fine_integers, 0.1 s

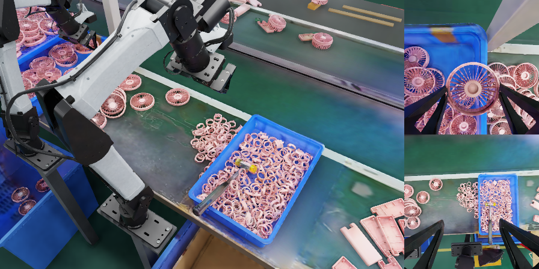R 270 -256 319, 46 -1 -89, -3 -100 -1, 98. L 404 374 123, 38 0 -93, 7 -100 3, 89. Camera -215 -559 775, 55 36 -75, 55 -84 0
27004,-25573,31914,30494,-417,7492,9820,40433,37389,12280,30693,1098,6002,8852

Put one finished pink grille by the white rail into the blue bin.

27001,-25568,31915,30496,-417,7493,9820,42035,40491,13224,30742,746,6454,7728
